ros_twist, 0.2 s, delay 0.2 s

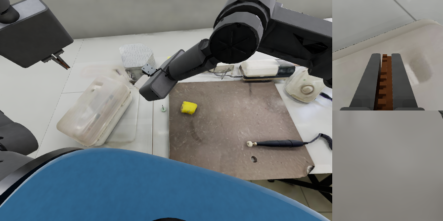R 368 150 164, 22 61 -76, 94 -35 0, 58. L 339 415 235, 13 23 -96, 86 -50 0, 0. Base. Head 14 66. Camera 147 17 486, 39 15 -91, 24 -97 -6

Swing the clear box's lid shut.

right_twist: {linear: {x: 0.000, y: 0.000, z: 0.000}, angular: {x: 0.00, y: 0.00, z: 0.00}}
right_gripper: {position: 0.053}
left_twist: {linear: {x: 0.000, y: 0.000, z: 0.000}, angular: {x: 0.00, y: 0.00, z: 0.00}}
left_gripper: {position: 0.000}
cmd_vel: {linear: {x: -0.017, y: 0.046}, angular: {z: 0.09}}
head: {pan: 0.00, tilt: 0.00}
